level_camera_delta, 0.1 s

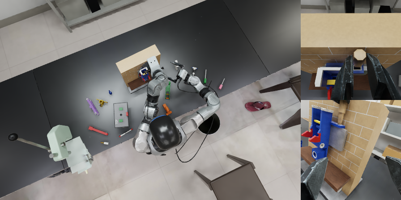R 103 996 413, -90 -8 42, 43 -26 87, 81. L -15 917 416, -39 51 77, 89 -1 46, 16. Camera 1189, -1 98 22, 100 1 0

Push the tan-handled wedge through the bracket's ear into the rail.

R500500500500500500501 L496494499504498505484
